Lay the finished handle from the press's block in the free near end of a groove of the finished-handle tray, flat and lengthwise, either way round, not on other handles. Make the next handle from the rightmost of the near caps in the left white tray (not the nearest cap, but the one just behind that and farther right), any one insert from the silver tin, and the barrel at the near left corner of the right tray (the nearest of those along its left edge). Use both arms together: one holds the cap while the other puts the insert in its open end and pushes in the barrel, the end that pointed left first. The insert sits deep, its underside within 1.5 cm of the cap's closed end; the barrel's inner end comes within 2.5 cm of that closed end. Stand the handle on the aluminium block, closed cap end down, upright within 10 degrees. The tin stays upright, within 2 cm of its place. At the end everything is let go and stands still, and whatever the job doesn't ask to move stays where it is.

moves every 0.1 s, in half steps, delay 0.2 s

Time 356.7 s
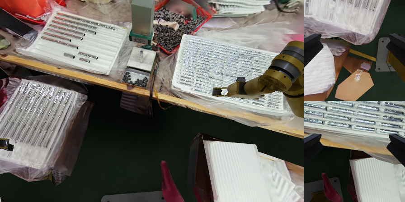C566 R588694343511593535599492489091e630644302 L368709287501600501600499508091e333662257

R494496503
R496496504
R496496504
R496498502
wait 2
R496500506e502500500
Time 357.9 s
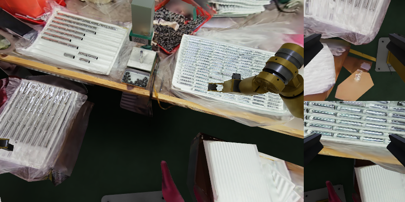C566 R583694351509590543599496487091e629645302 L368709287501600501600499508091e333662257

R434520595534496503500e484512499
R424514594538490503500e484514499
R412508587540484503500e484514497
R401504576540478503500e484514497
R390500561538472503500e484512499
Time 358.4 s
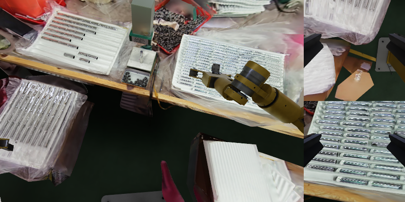C566 R566698377504572570599504490091e626648302 L368709287501600501600499508091e333662257

R380496542536468501500e484512499
R376498518532464499500e482510498
R370506491528460500500e486510499
R380510474524460500500e490508497
R391516463518462498500e492506499
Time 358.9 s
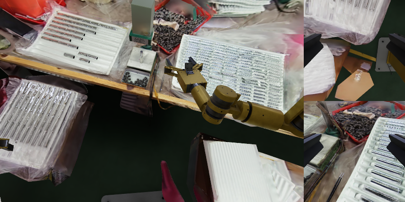C566 R534696390479543588598506521091e622651301 L368709287501600501600499508091e333662257

R411518458512468497500e492504499
R439516465508476499500e494504499
R464510477506486499500e496502500
R489506491e496500500
R496502498
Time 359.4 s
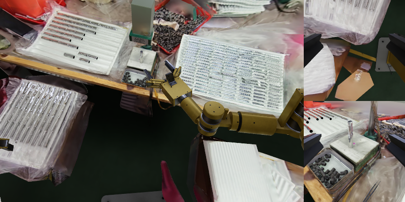C566 R511699382454531583588500548091e621652301 L368709287501600501600499508091e333662257

hold
hold
hold
R500500498500500500460 L500500500500500500460
R500500498500500500460 L500500500500500500460
R500500500500500500463 L500500500500500500460
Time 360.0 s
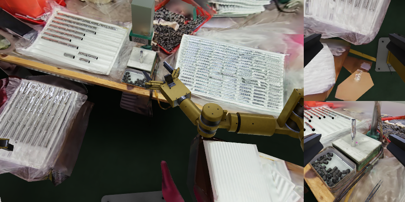C566 R510700381453531583587499549086e620652301 L368709287501600501600499508086e333662257

R500500500500500500482 L500500500500500500471
L500500500500500500487
hold
hold
hold
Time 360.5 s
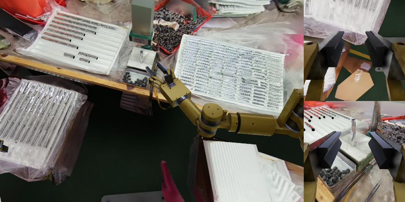C566 R510700381454531583587499549043e620652301 L368709287501600501600499508033e333662257

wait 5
R495502508e496500502
R484504525e482502502
R468508545e466506503
R459510561e452510502
R456514565e444510501
R457518563e440508499
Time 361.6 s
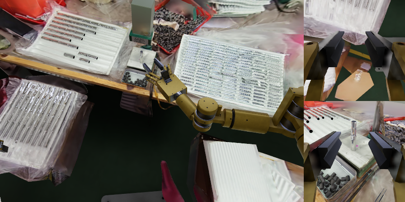C566 R506702388453531583587499549043e615653301 L368709287501600501600499508033e333662257

R463520553e444506497
R471516540e454506496
R484512523e472504498
R491504507e488502499
hold
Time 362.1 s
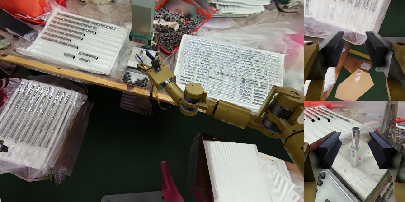C566 R497706401453531583587499549043e603655301 L368709287501600501600499508033e333662257

hold
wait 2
R500500500500500500490
R502500500500500500490
R500500500500500500480
R500500500500500500480
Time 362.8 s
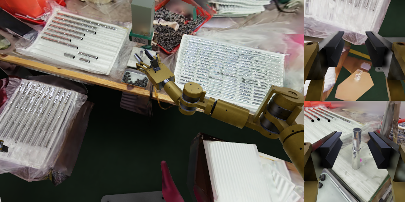C566 R496706402453531583587500549037e602655301 L368709287501600501600499508033e333662257

R500500500500500500481
R502500500500500500487
R500500500500500500489
R500500500500500500489
R500500498500500500494
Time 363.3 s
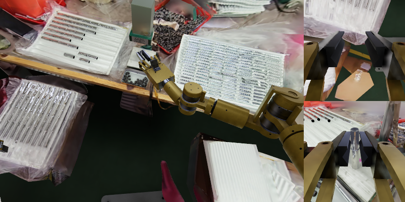C566 R496706402453531583587500549013e602655301 L368709287501600501600499508033e333662257

R500500500500500500494
R505492492500500500494
R509484483
R510482481
R511482483
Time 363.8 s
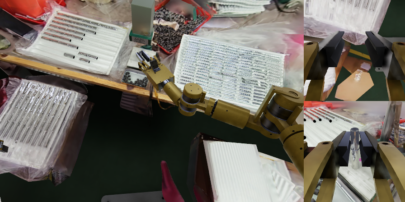C566 R496705400453531583587500549013e602655301 L368709287501600501600499508033e333662257

R513482483
R513482483
R509486487
R504494494
hold
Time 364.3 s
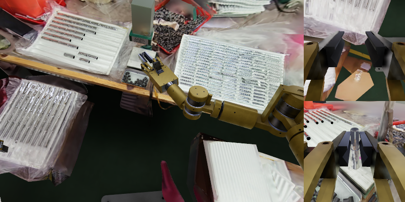C566 R499700395453531583587500549013e607653302 L368709287501600501600499508033e333662257

hold
hold
L508498505e505500506
L529494518498502496500e520496522
L557486537497506492500e538490543
L584474553495508490500e559480563
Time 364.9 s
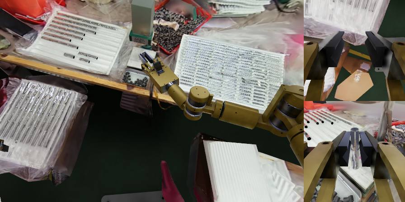C566 R499700395453531583587500549013e608653302 L369709288501600501600499508033e335662259

L607460565495510488500e578466577
L623446569497512490500e593450582
L633430567497514494500e607430585
L633416563498516496500e614412578
L632406557500516500500e619398564
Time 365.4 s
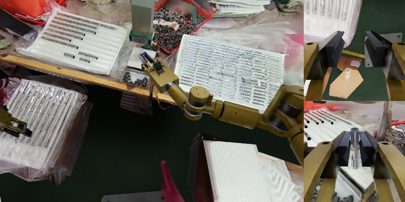C566 R499700395453531583587500549013e608653302 L394700303510599495600490500033e352653275

L622398549504514504500e618388550
L611398536505510506500e614386532
L598400524507508509500e605388515
L581410517509506509500e590400502
L563424511509504509500e575416492
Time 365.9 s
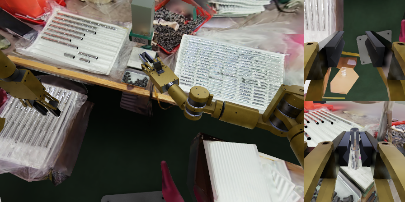C566 R499700395453531583587500549013e608653302 L425676315506600494599493489033e381628289

L544444506507502507500e555436489
L526466502e531462493
L510486499e514484497
hold
hold
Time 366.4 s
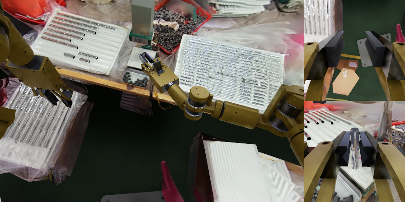C566 R499700395453531583587500549013e608653302 L437662317501600500599499487033e396611288

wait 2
R496498498e500498502
R487496491503496494490e496498502
R470492479507490489490e492498501
R457488468509486487490e486496501
R445484457514482481490e482496502
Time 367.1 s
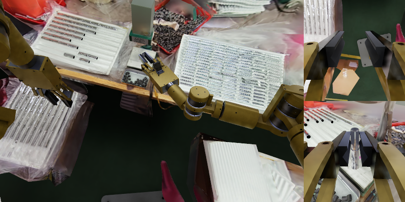C566 R498700394453531582586495551013e608652302 L437662317501600500599499487033e396611288

R434480446518478477490e476496502
R425478437520476476490e472496502
R418476429522472472490e468494501
R414474420525470470490e466492501
R415470414529470470490e464492499
